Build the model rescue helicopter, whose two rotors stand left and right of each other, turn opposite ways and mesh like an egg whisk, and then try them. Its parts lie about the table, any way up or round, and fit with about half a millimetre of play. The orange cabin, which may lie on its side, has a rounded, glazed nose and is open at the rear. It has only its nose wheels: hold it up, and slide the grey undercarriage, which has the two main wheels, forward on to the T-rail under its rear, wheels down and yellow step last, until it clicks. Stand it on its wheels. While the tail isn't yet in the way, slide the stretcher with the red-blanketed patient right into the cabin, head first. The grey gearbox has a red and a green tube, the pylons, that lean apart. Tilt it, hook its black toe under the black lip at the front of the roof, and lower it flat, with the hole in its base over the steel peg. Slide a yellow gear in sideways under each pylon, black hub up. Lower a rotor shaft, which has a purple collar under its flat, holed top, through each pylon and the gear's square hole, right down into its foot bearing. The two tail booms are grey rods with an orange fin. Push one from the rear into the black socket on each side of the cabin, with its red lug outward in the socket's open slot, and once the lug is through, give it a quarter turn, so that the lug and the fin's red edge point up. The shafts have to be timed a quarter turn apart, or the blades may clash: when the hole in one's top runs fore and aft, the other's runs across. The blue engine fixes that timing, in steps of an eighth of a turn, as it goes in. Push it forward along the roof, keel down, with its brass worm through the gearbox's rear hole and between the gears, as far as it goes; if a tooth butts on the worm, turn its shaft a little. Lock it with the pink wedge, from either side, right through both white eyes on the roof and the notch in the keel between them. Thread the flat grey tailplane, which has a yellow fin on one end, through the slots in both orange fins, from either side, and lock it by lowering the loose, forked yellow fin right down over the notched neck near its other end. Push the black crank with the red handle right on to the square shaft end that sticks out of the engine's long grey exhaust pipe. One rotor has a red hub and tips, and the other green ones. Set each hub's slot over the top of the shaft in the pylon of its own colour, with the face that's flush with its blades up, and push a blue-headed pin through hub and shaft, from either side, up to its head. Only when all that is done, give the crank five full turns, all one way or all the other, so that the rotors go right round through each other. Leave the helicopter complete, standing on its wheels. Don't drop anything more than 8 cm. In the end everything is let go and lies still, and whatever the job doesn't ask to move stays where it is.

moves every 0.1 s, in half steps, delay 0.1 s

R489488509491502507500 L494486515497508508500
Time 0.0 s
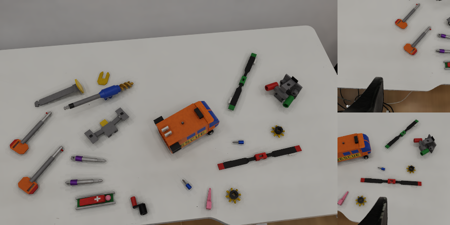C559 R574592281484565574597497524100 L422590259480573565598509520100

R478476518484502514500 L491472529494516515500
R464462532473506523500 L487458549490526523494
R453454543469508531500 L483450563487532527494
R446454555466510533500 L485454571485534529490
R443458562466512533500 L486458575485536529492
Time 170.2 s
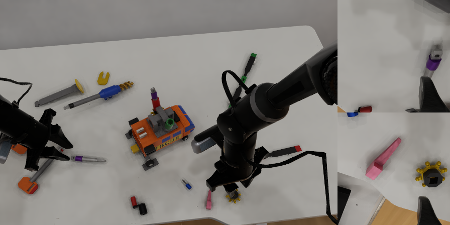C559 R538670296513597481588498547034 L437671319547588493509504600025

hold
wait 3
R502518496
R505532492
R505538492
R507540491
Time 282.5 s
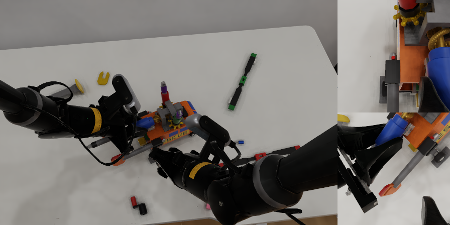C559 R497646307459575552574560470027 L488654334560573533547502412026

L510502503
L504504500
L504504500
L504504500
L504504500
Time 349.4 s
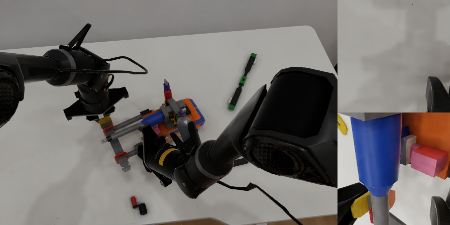C559 R482666324451569552528570434012 L457663344490599510589504545013

L504494504
hold
hold
hold
hold
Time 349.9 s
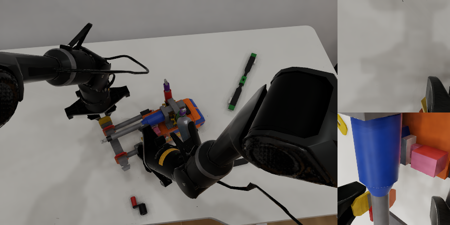C559 R482666324451569552528570434012 L458662345491599511590504544013

R500500500500500500514 L497490508
R500500500500500500513 L495482514
R505492492500500500508 L495466512
R511486487 L495456508
R516482486 L494454503
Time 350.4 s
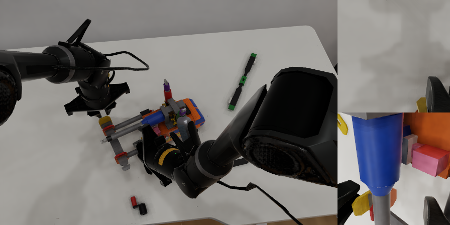C559 R482666324451569552528570434024 L458658346491599513590503543013

R514480485502500502500 L496462500
R507484489 L496476500
R507482489 L496488498
R507480489 L498494498
R507478489 L498496500
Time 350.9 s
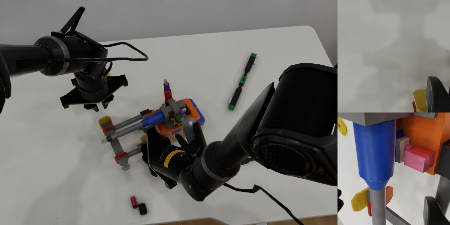C559 R485664322451570552529570434024 L458654347490599513590503543013

R507478489 L498496500
R507478489 L498496500
R507480489
R505484492
R502488496
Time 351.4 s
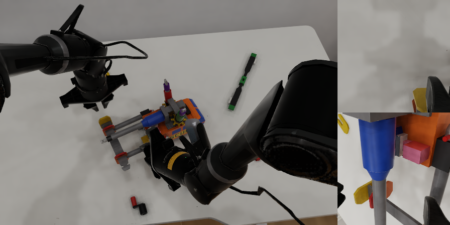C559 R486662320451570552530570435024 L458653347491599512590503544013

R500490498
R500490498
R500490498
R500490498
R500492498
R500494500
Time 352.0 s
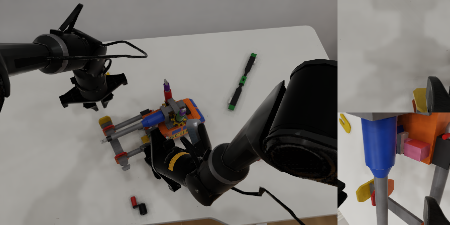C559 R486661320450569553528570435024 L457653347491599512590503544013

hold
hold
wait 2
R526510505493506489500 L505518515507506495500
R551518509488510481500 L511536529513514491500
R578526506479512472505 L515550546523520488508
